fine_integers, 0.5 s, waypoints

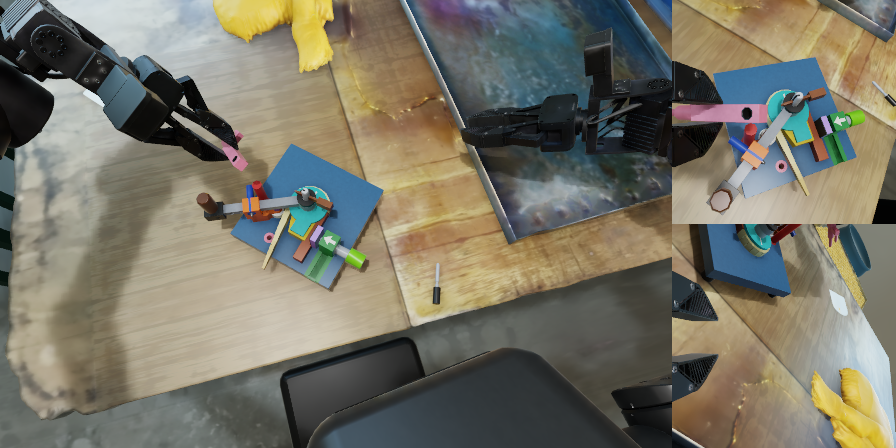R 468 -289 137, 45 71 -54, 70 -65 -28, 30. L 498 134 204, -13 -45 -88, -50 80 -33, 16. Camera 170 38 709, 31 -8 -95, -25 -97 0
46830,-28903,13662,-21956,-7652,-9986,3035,49809,13352,20439,6970,-27455,6060,1589

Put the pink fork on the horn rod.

49644,-27675,16999,-21486,-12321,-11467,3102,49811,13349,20448,6973,-27456,6055,0
